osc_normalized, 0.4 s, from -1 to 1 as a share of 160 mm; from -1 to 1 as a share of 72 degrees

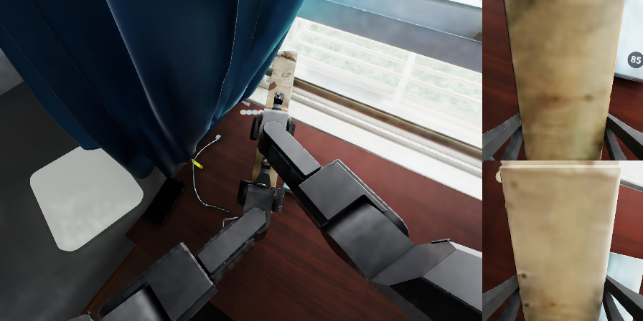R 633 -56 122, 42 -8 -90, -20 -98 -1, 78. L 456 -21 65, 44 -9 -89, -20 -98 0, 78. Base. Camera 217 24 684, 50 3 -87, 2 -100 -2

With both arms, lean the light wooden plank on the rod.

[-0.012, -0.032, 0.064, -0.004, -0.015, 0.000, -0.20, -0.017, -0.034, 0.062, -0.002, -0.008, 0.002, -0.20, 0.000, 0.000, 0.000]
